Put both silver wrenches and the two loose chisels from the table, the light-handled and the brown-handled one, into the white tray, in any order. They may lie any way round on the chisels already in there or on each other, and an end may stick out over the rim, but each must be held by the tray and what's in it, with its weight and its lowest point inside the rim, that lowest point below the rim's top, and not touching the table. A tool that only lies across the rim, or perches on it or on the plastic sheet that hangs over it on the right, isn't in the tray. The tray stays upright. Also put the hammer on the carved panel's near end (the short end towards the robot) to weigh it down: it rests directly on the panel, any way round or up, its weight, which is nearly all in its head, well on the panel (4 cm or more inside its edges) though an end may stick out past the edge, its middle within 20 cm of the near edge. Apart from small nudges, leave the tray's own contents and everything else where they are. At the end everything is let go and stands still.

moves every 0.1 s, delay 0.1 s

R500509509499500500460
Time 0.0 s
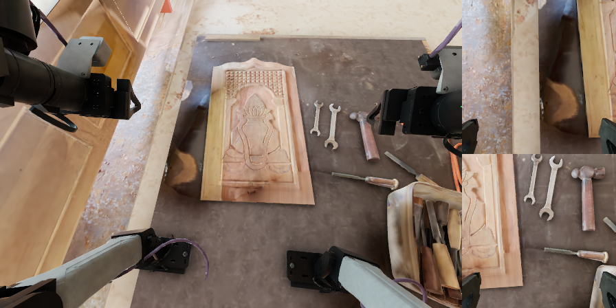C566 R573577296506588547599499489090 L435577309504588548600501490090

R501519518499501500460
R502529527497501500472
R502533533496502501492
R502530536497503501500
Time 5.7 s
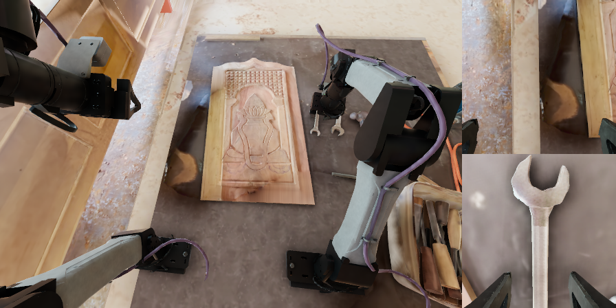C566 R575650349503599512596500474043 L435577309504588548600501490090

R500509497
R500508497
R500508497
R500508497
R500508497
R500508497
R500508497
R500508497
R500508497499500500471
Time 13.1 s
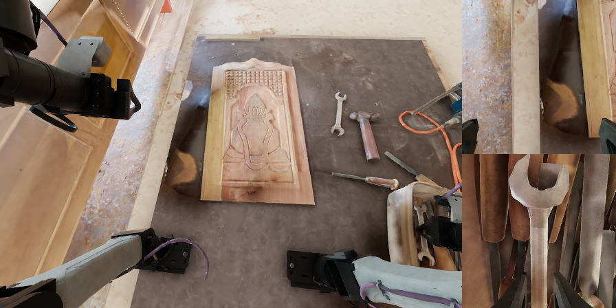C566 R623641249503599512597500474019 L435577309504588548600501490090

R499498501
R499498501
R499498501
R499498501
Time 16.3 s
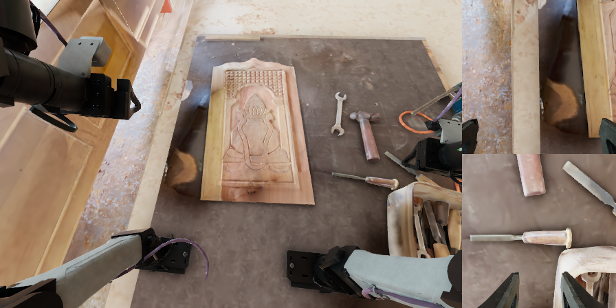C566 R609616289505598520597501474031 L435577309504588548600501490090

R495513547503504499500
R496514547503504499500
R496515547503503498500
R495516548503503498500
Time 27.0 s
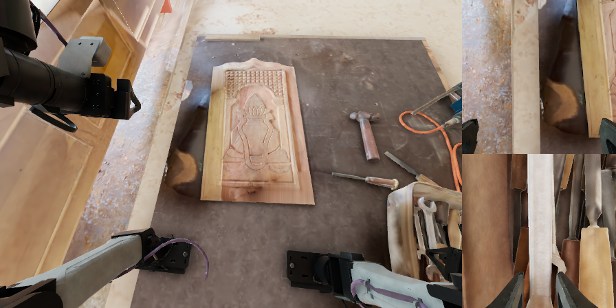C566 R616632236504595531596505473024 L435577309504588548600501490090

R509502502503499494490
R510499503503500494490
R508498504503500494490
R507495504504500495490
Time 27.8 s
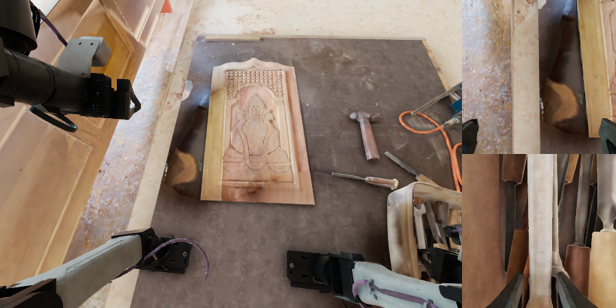C566 R616639236505595532597504475024 L435577309504588548600501490090

R505496502502501496490
R504496501502501497490
R504496501501501497490
R504496500501501497490
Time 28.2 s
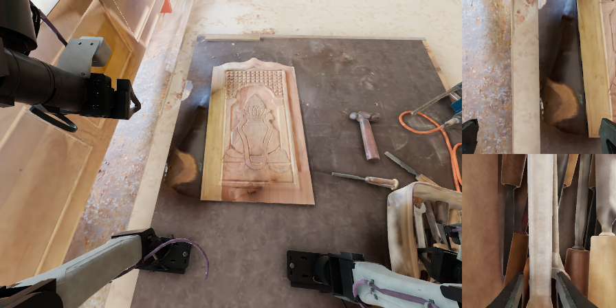C566 R616639237505594533597503475024 L435577309504588548600501490090

R504495500501501497490
R504495500501501497490
R504495500501501497490
R504495500501501497490
R504495500501501497514
R503494500501501497512
R505481503501501495511
R505467507502501494500
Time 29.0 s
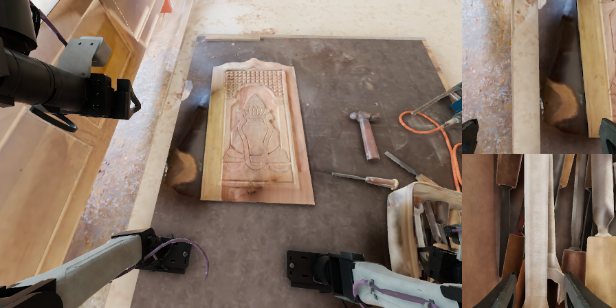C566 R617640236507594534597502475035 L435577309504588548600501490090

R510457517501499493500
R514452524501497493500
R514458533497492497500
R511466534494489500500
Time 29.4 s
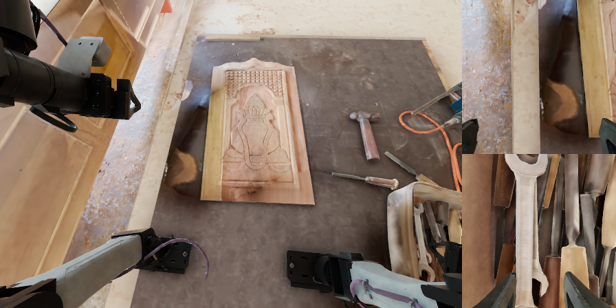C566 R621631239514593534597494476035 L435577309504588548600501490090

R511473534490487502513
R511481530487486504513
R511486529485486504508
R511487528483486503500
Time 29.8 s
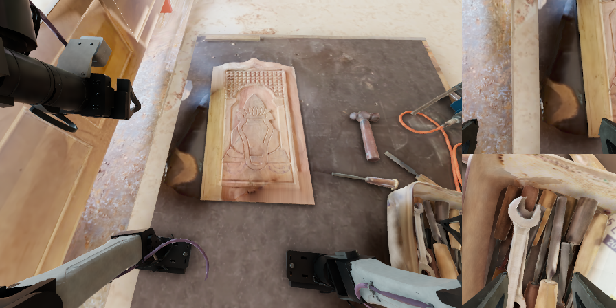C566 R628622254510595530600491496048 L435577309504588548600501490090

R512489528482485502500
R512490528481485502500
R513492527481485502500
R512494526480485502500
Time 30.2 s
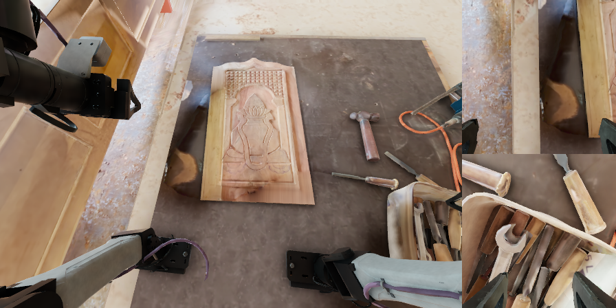C566 R634620267505598518599492515048 L435577309504588548600501490090

R511496525479484502500
R511498524478483501500
R510502523477482502500
R510505521477482502500
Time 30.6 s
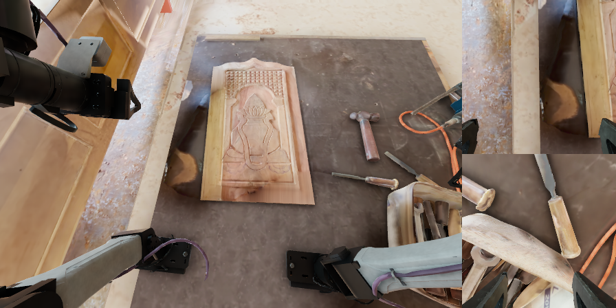C566 R640620280504600503595496532048 L435577309504588548600501490090

R507513516477482502500
R504519510477482502500
R498512499481487502500
R497512495484489501500
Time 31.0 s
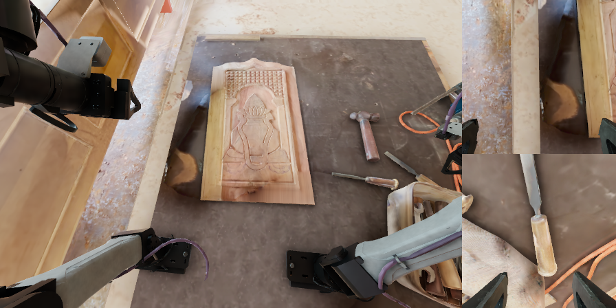C566 R644626289504599489588502547048 L435577309504588548600501490090

R497510492486491500500
R499511494487491500500
R498515495488492501500
R498514496490493501500
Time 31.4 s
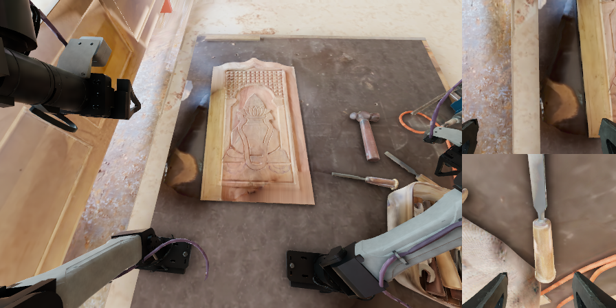C566 R644632289504597478584509554048 L435577309504588548600501490090

R499508496492495500500
R499505496493495500500
R498507496494496500500
R497509496494496501500
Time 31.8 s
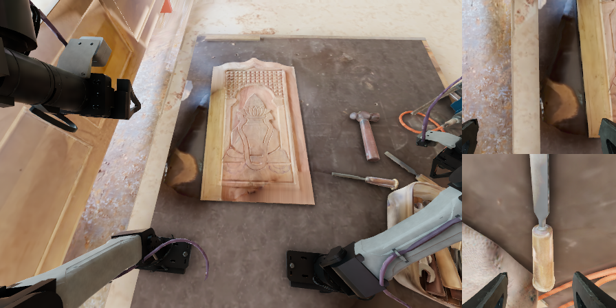C566 R645636289504597474582511556048 L435577309504588548600501490090

R497509497494497501500
R497507497494497501500
R497504497494497501500
R497501497495497501500
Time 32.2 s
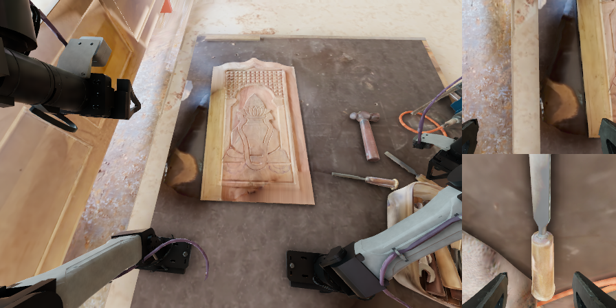C566 R645639289504596473581513557048 L435577309504588548600501490090

R497499497495497500500
R497498497495497500500
R497497497495498500500
R497497497495498500500
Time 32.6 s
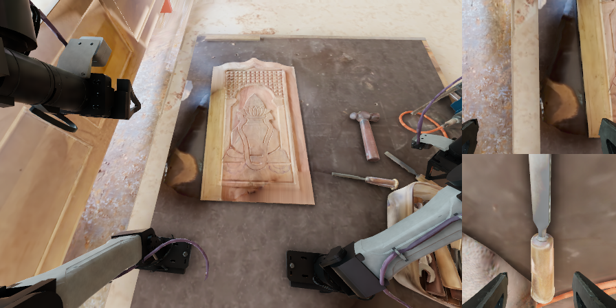C566 R645639289504596473581513557048 L435577309504588548600501490090

R497498497496498501500
R498497497497499501500
R499497497
R499497498
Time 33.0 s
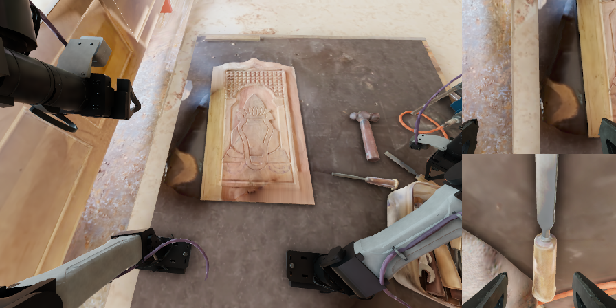C566 R644639289504595470580515558048 L435577309504588548600501490090

hold
hold
hold
hold
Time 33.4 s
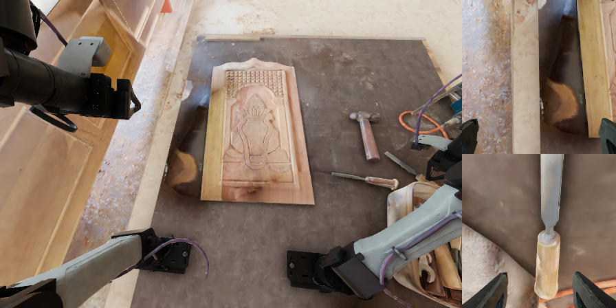C566 R644639288504595469580516558048 L435577309504588548600501490090

hold
R501508501
R501516501501499499500
R502523502
R502526502
R504519504503499498500
R504518503502499498500
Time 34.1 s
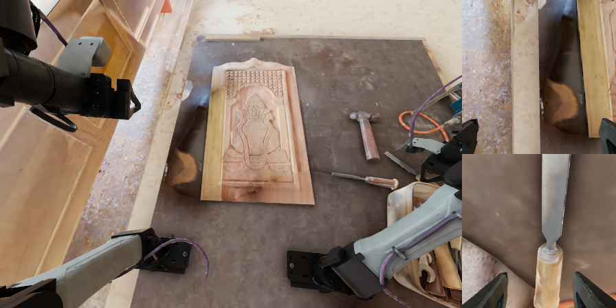C566 R643644288503595468579517558048 L435577309504588548600501490090

R502517502
R503515503
R502514502
R501514501
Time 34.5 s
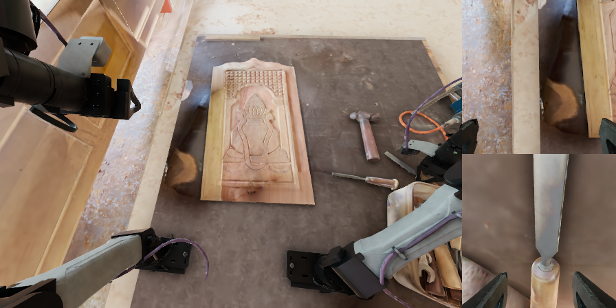C566 R644647288504595469579515559048 L435577309504588548600501490090

R500515500
R499515500
R500512501
R500509501
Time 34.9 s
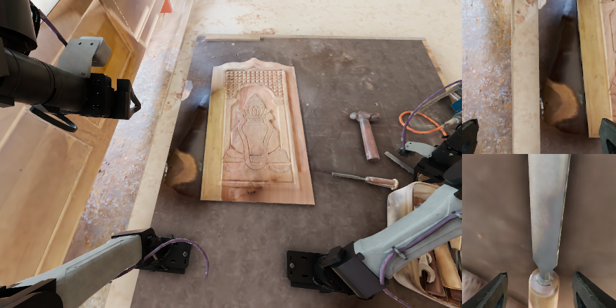C566 R644649288505595469579515559048 L435577309504588548600501490090

R500508501
R500509501
R500509501
R500508501
R500508501
R501508500
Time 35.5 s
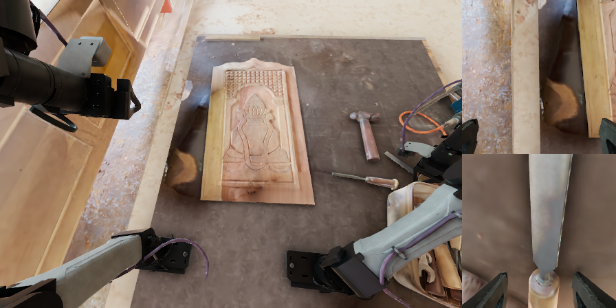C566 R644649288505595469579515560048 L435577309504588548600501490090

R501508501
R501508501502501500469
R500508501502501500469
R499507500501501501483
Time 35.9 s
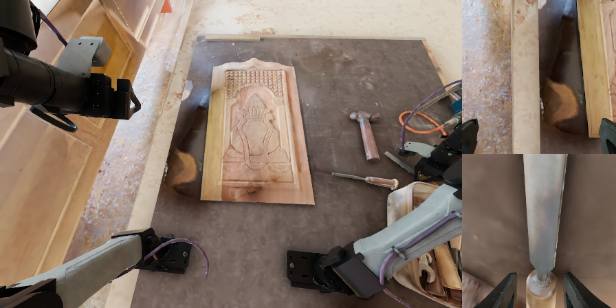C566 R644650288506595469579514560034 L435577309504588548600501490090

R499506499
R499506499
R499506499
R499488503502500499478
R499470506504500497490
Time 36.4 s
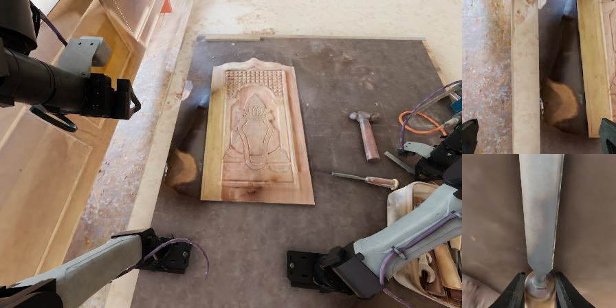C566 R644650288506595469579514560021 L435577309504588548600501490090

R500451510507503494490
R500433514509505491490
R501415518513510489490
R502426515512509490490
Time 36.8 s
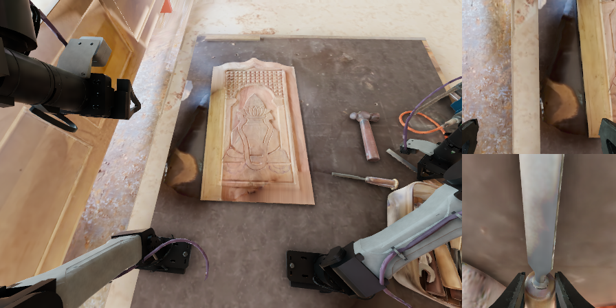C566 R644644290508596472580511559021 L435577309504588548600501490090

R499427511513513491490
R494437502511515494490
R491438499511516495490
R490442493510515495490
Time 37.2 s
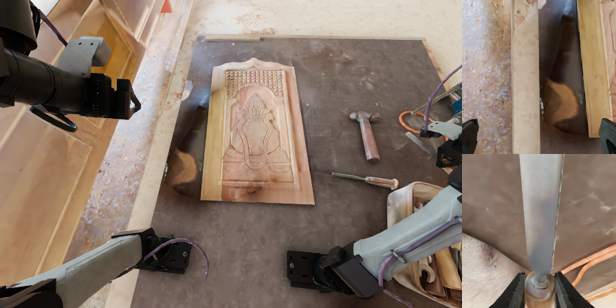C566 R645629294512597480586499551021 L435577309504588548600501490090

R489448488510513495490
R485457477510514495490
R481467468510515495490
R482475462510517494490
